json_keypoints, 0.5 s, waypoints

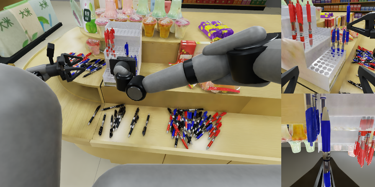R 601 120 329, 98 -12 -18, 12 99 0, 9. L 600 331 303, 38 -92 0, -92 -38 0, 90. Base. Camera 65 59 663, 70 0 -72, 0 -100 0
{"right": {"points": [484.0, 133.7, 350.1, 599.5, 105.2, 328.7, 602.9, 134.2, 328.7]}, "left": {"points": [554.3, 441.6, 303.4, 549.2, 309.8, 303.0, 650.6, 351.5, 303.4]}, "base": [0.0, 0.0, 0.000]}

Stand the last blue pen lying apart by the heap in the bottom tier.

{"right": {"points": [501.0, 140.6, 320.2, 618.2, 116.2, 306.9, 620.6, 136.1, 306.7]}, "left": {"points": [554.4, 441.6, 303.4, 549.1, 309.7, 303.0, 650.9, 351.5, 303.7]}}
